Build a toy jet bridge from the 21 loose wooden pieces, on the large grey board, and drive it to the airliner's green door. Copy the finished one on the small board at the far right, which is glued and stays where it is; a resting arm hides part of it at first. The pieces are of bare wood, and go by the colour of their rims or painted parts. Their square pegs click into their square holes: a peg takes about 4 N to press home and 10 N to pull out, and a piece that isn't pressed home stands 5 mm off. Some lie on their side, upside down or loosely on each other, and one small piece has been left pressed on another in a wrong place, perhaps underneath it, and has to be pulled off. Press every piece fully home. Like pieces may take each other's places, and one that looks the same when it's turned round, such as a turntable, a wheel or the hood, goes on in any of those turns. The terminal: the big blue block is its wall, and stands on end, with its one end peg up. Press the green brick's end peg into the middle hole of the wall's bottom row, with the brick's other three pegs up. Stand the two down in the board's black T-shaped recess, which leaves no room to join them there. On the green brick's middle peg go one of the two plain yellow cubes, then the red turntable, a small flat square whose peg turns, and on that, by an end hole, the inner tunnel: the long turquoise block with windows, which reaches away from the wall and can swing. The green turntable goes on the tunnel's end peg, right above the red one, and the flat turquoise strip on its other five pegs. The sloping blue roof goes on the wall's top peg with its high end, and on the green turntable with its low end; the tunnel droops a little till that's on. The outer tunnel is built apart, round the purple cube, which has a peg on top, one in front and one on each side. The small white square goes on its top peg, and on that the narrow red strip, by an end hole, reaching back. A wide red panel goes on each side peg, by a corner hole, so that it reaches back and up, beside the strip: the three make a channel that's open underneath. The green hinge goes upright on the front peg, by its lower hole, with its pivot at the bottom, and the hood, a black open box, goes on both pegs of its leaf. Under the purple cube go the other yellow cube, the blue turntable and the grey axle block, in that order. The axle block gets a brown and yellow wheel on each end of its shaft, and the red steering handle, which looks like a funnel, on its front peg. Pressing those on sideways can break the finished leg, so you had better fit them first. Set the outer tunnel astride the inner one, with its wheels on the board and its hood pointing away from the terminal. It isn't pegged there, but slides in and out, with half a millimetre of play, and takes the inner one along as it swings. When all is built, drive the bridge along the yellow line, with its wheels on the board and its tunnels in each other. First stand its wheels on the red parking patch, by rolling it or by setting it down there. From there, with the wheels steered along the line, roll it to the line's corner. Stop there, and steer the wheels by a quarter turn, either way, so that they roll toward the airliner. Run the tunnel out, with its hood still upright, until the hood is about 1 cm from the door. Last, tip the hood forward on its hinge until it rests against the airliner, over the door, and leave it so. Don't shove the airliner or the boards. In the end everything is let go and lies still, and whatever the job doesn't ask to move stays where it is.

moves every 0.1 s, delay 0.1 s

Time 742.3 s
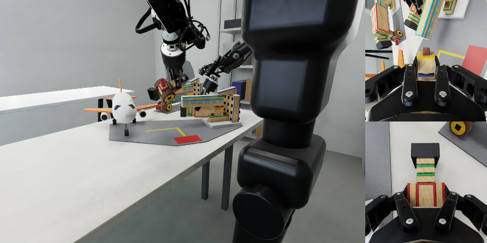C517 R513567521450587502500503400064e590472489 L497523444502569572552561440031e468441351

R500500501500500500460
hold
hold
hold
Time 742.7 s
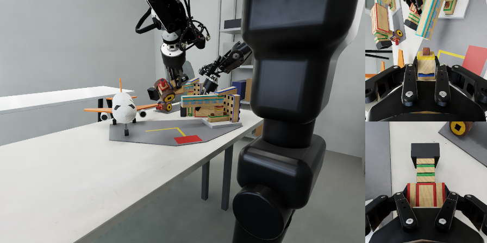C517 R513567521451587502500502400064e592470490 L497523443503570571553560439031e467440349

hold
R499485499 L493497493498497496490
R498470498500499501490 L487494486497493492490
R496467500 L483493488498492493490
R490469496498498506490 L486493489499493493490
R485469488496496509490 L487492489499493492490
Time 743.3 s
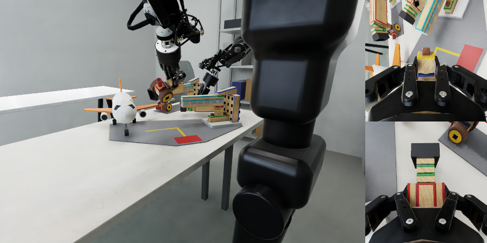C517 R512557519449586500502502400064e595465491 L493521439504572569563552442031e467439345

R482466485496496511490 L485492488499492491490
R489478492498498507490 L489494493500495495490
R490478492499498507490 L489494492500495495490
R487471489498497510490 L490493489500493492490
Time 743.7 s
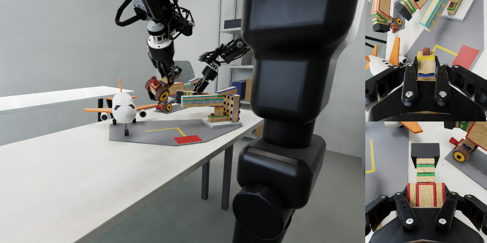C517 R507548514440580495507499400064e599462493 L489518436506572569572545447031e468438338

R482464486497496512490 L485491488500492492490
R489478493498498507490 L490495492500495495490
R490477492498499507490 L490494493501495495490
R488470488498498510490e508489502 L490492491502494492490
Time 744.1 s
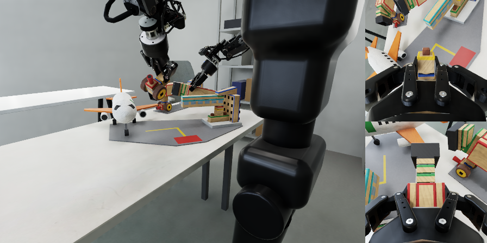C517 R502538510431572491510497401064e602460493 L486515433507572569580538453031e468437333

R485463486498497512490e509488502 L486490488502492491490
R492478493500498507490 L491494492501495495490
R492477493499500507490 L495494496501496497490
R489470490498500510490 L497493497502496495490
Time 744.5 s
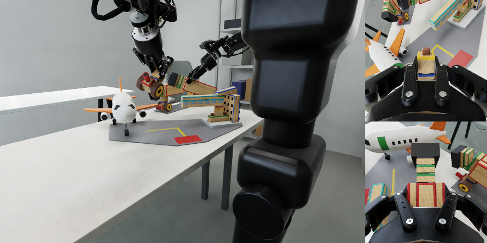C517 R497527505424563488513497401064e605457494 L482511430508570571586532460031e469437327

R487463487498499512490 L496492496502496495490
R493477492499499507490 L497495497501498497490
R493477491499500508490 L498498499
R491469489498500510490
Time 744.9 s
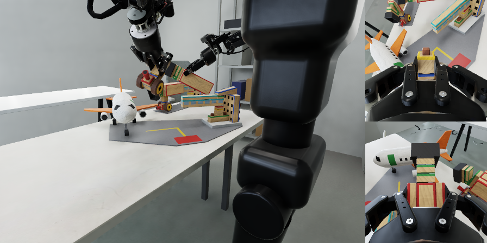C517 R493516501417553486514497401064e608456494 L481509429509568573588528463031e470437326

R489463485497500512490
R493477492498500508490
R495477490497500507490
R494471487496502509490
